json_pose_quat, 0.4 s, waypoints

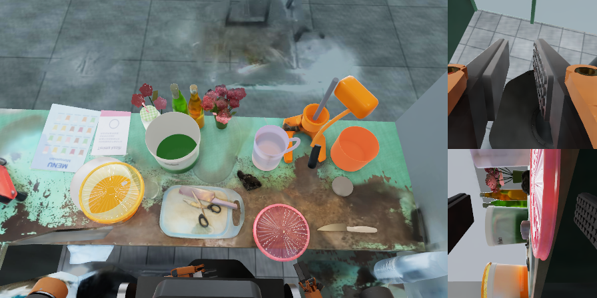R 181 -325 28, 93 37 -1, -1 0 -100, 72. L 137 10 -30, 18 -69 -71, -97 -26 1, 18. Camera 57 -14 1291, 44 -1 -90, 2 -100 2
{"right": {"position": [0.181, -0.325, 0.028], "rotation": [0.585, -0.587, 0.398, -0.394], "gripper": 0.072}, "left": {"position": [0.137, 0.010, -0.030], "rotation": [0.236, 0.734, -0.561, 0.303], "gripper": 0.018}}

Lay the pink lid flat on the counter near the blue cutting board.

{"done": true}
